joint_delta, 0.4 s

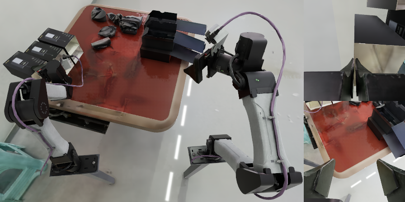R joints -1 53 70 -42 -40 -16, 256 -214 353, 70 63 -32, 67 -75 -1, 87. L joints 4 107 46 58 -44 90, 427 485 193, 67 74 -4, -6 0 -100, 2. Camera -166 -35 861, 48 -2 -88, -8 -100 -2

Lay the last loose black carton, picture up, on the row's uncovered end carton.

L509543511569497504498
